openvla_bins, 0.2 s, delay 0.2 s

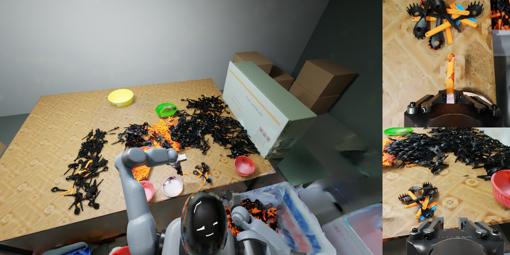R 241 444 1170, -10 -15 98, 99 -2 10, 25. L -75 380 1303, 20 64 74, 24 70 -67, 13. Camera 1310, 3 -70 -71

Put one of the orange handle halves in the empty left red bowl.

128 128 128 128 128 128 60 108 131 119 126 127 131 0
